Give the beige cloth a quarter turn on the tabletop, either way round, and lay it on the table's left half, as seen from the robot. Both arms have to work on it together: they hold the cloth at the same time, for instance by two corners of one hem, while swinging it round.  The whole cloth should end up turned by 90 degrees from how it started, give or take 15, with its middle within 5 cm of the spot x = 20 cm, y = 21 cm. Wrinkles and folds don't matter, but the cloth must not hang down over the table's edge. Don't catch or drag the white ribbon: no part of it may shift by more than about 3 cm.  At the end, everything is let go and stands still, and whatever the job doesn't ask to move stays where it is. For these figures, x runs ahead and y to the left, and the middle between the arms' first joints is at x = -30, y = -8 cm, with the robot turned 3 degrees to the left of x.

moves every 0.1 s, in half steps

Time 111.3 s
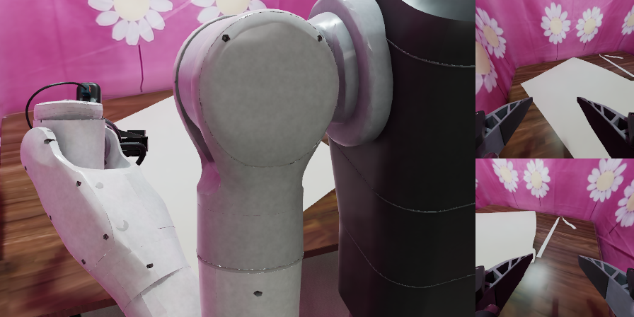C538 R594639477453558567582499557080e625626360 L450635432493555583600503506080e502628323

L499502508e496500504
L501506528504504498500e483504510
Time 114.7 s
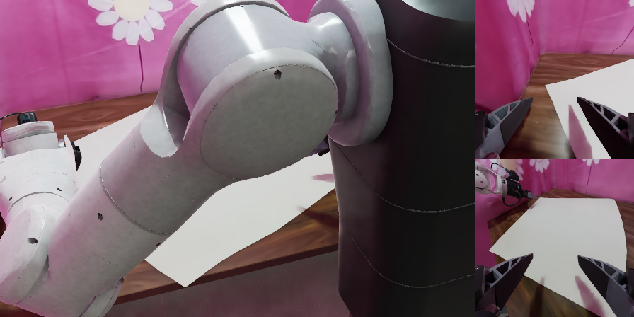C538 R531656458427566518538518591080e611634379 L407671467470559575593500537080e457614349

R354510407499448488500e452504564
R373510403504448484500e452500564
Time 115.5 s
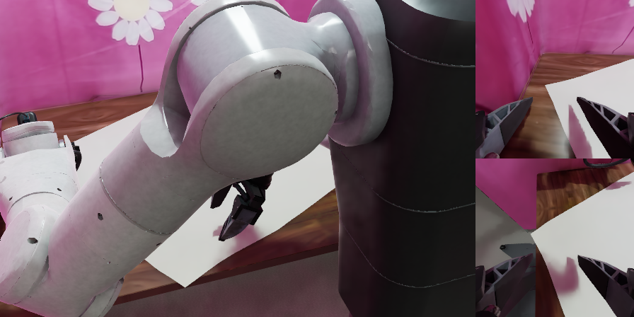C538 R495667418455588483475506597080e593632401 L407671467470559575593500537080e457614349

R491524467518476480500e475486534
R496520480516482483500e479488528
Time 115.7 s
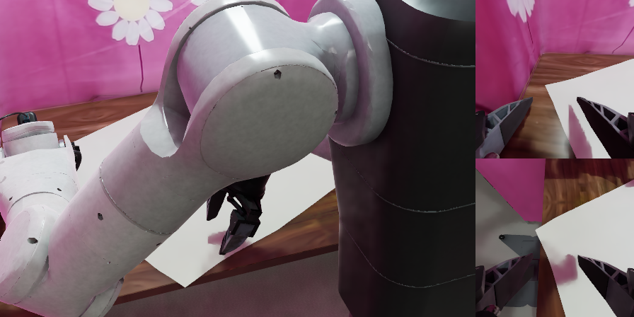C538 R495669415463592485468503595080e591630404 L407671467470559575593500537080e457614349

R497512486511486489500e484490521
R498506496507492495500e491494513
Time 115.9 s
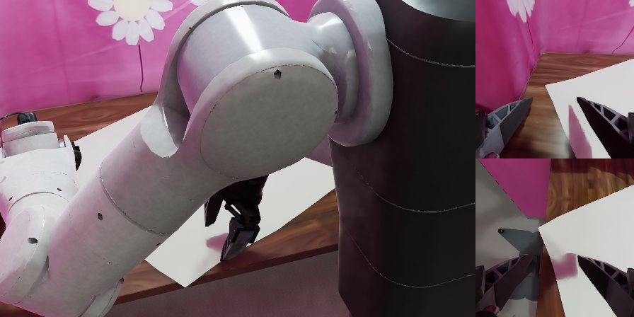C538 R495670414467593486464501593080e590630406 L407671467470559575593500537080e457614349

Re495498506
hold
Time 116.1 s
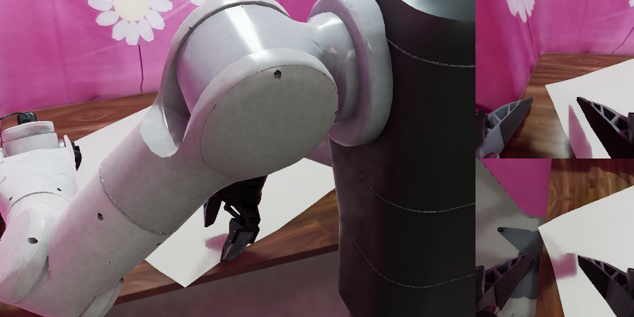C538 R495671414467594487463500593080e589630407 L407671467470559575593500537080e457614349

hold
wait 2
R499512494500502502460 L501510506490502495460
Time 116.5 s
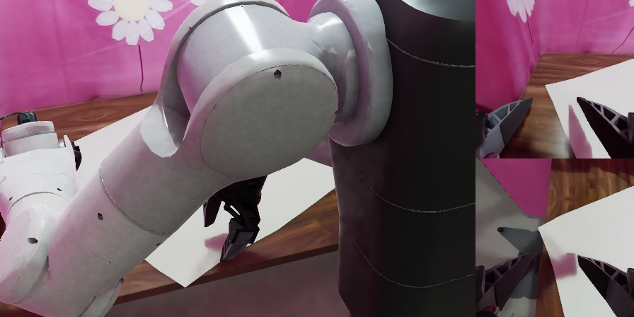C538 R494671414467593487463500593073e589630406 L407672467471560574593500536073e456614350

R497520488500502504460 L501520512485502492460
R500524480496502504473 L498514516486502495472
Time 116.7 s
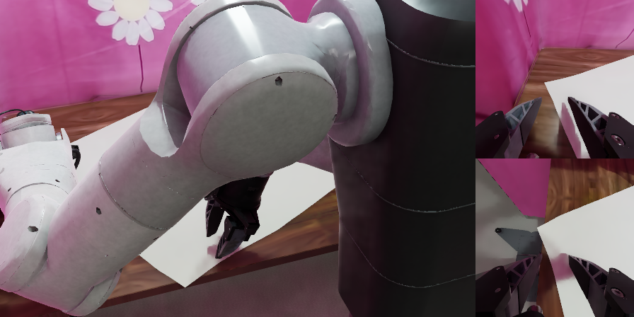C538 R494673413465593488464499593044e590631404 L406674468473565571593500536044e456613353

R502520484496504502492 L503514512488504495491
R501516488 L503512510490504495500
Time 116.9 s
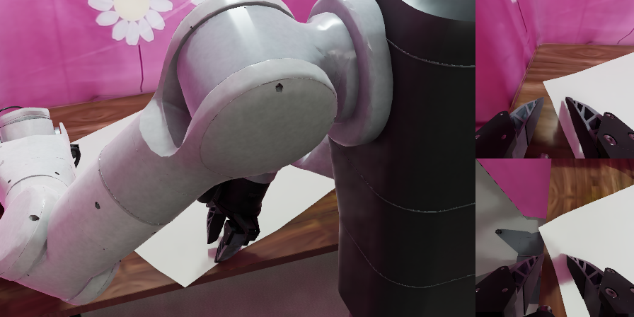C538 R494675412465593487465500594039e590631402 L406675469475568569594500535039e455613356

R501512492 L501510506
R500510496 L504510504
